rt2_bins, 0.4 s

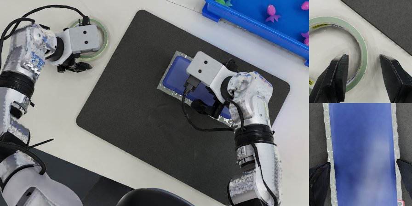R 335 31 21, 3 46 -89, 100 -7 -1, 83. L 280 278 15, 29 -41 -87, -80 -59 1, 37. Camera 98 25 990, 16 8 -98, 46 -89 0

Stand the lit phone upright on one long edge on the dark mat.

0 128 128 129 128 127 128 123 128 127 143 128 128 128 137
